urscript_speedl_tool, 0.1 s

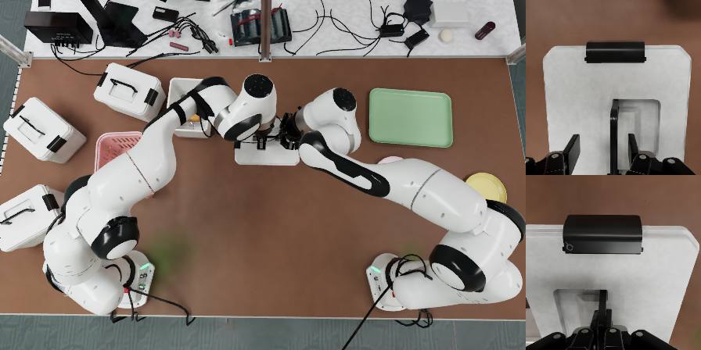R 60 1015 338, -41 91 0, 1 0 -100, 8. L 0 997 329, 2 100 -4, 2 4 100, 51. Camera 1302, 0 98 19, 100 0 0

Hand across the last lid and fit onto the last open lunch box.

speedl(in_tool([0.002, 0.000, 0.003, 0.00, 0.00, 0.00]), a=5) # right
rq_move(255) # right
speedl(in_tool([-0.004, 0.003, 0.001, 0.00, 0.00, 0.00]), a=5) # left
rq_move(110) # left
